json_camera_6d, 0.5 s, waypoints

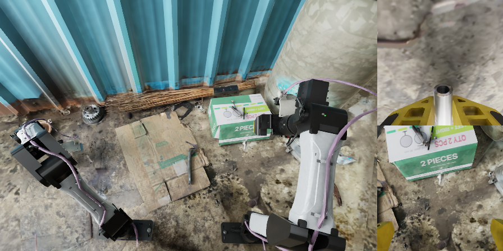R 284 8 652, -1 8 100, 100 3 0, 94. L -541 157 884, 4 56 83, 44 74 -52, 15. Camera 855, 3 -56 -82
{"right": {"position": [0.284, 0.008, 0.652], "rotation": [0.030, -0.996, 0.080, 1.000, 0.030, 0.004], "gripper": 0.094}, "left": {"position": [-0.541, 0.157, 0.884], "rotation": [0.897, -0.387, 0.214, 0.440, 0.735, -0.515], "gripper": 0.015}}

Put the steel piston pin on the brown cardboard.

{"right": {"position": [0.284, 0.008, 0.652], "rotation": [0.030, -0.996, 0.079, 1.000, 0.031, 0.005], "gripper": 0.094}, "left": {"position": [-0.543, 0.135, 0.855], "rotation": [0.898, -0.378, 0.226, 0.440, 0.750, -0.493], "gripper": 0.000}}
